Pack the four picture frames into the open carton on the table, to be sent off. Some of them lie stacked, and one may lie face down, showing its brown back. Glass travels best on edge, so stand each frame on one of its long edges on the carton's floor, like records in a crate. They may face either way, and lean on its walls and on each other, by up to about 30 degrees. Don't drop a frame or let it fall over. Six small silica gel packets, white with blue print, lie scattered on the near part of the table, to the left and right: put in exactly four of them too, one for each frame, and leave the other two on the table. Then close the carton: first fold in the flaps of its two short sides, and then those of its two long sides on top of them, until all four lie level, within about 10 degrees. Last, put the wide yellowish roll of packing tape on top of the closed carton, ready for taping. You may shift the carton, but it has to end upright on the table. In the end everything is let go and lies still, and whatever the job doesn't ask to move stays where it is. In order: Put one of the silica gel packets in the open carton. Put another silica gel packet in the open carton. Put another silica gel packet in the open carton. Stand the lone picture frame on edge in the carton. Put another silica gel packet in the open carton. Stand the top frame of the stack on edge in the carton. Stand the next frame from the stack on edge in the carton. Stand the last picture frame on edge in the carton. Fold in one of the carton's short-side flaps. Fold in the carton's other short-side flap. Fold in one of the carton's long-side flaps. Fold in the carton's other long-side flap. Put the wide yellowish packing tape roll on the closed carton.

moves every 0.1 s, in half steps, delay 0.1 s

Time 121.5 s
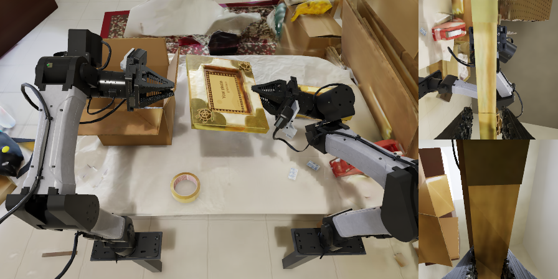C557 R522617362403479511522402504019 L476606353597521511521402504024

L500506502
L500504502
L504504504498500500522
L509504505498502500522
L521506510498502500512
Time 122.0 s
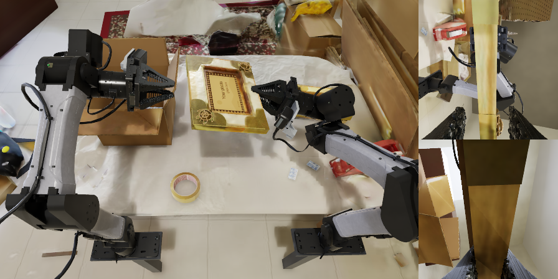C557 R522618362403479511522402504019 L477607353597522510522402505045

L533504515
L544506516
L547500514506498501500
L541488508510496499500
L535480505514494499500
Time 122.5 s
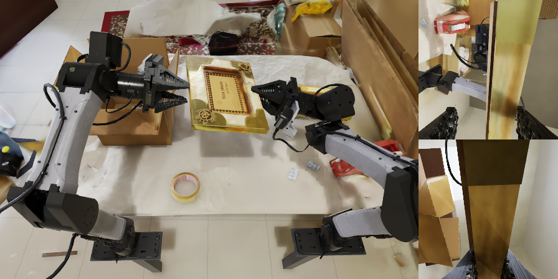C557 R522618362403479511522402504019 L486612355597524505523403510046

L523480506514492499500
L514478505514494497500
L504478504514494497500
L500478500512496497500
L498478496512496499500
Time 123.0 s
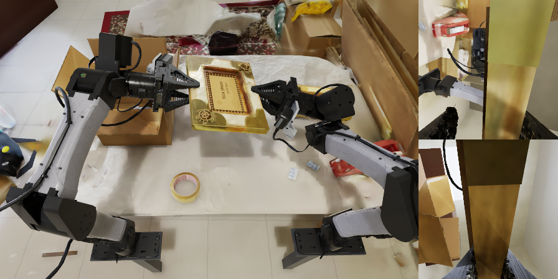C557 R522618362403479511522402504019 L490612357597524507523403510046

L497478494512498499500
L497478492514498499500
L497478492514498497500
L497478492512498497500
L499484494508500499500
